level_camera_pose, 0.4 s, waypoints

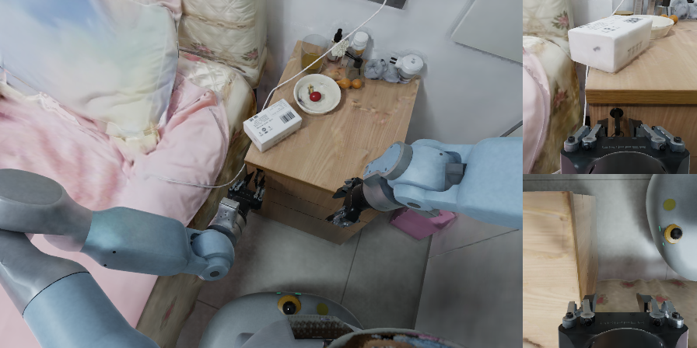R 162 740 216, -27 96 11, -37 0 -93, 57. L -9 856 344, 32 50 80, 93 -1 -37, 30. Camera 807, 0 93 38, 100 0 0
R541685304473596511463500407057 L498714336532550580593499463030

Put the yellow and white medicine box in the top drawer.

R540685304473596511463500407058 L490706325531550581593499464030
